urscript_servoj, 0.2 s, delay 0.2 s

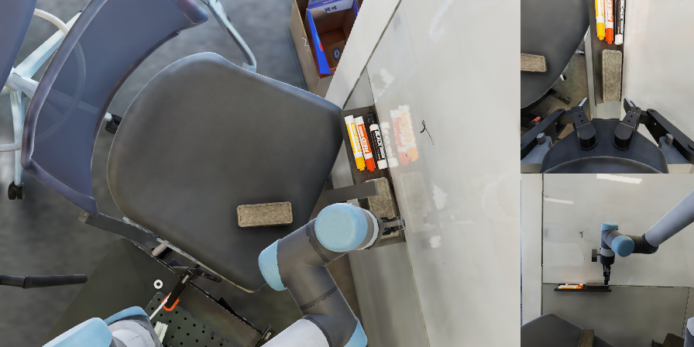R joints -203 -86 118 -142 -99 -71, 534 -124 185, 24 -28 -93, 68 -63 37, 70. Camera 349 25 1410, 11 8 -99, 60 -80 0
servoj([-3.5419, -1.4928, 2.0593, -2.4804, -1.7337, -1.2427])
rq_move(46)

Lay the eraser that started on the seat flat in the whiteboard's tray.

servoj([-3.4936, -1.5950, 2.0555, -2.3801, -1.7463, -1.1952])
rq_move(1)
